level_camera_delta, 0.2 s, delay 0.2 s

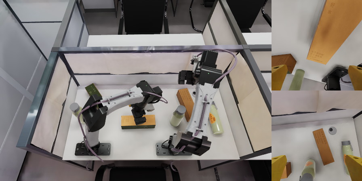R 269 668 460, 8 84 53, 99 -2 -11, 94. L -26 855 360, -27 96 0, 34 10 -93, 94. Camera 992, -2 86 51, 100 2 0

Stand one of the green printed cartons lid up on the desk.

R501495498503500500500 L554510490493526501500
